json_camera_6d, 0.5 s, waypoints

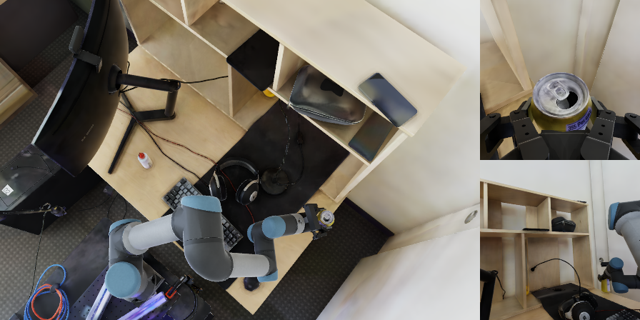R 339 235 1556, 79 -1 61, 25 92 -31, 63. Camera 1644, 0 -32 -95
{"arm": {"position": [0.339, 0.235, 1.556], "rotation": [0.555, -0.401, -0.729, 0.250, 0.916, -0.313], "gripper": 0.063}}

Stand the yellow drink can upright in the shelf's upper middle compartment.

{"arm": {"position": [0.321, 0.208, 1.459], "rotation": [0.556, -0.400, -0.729, 0.250, 0.916, -0.313], "gripper": 0.063}}
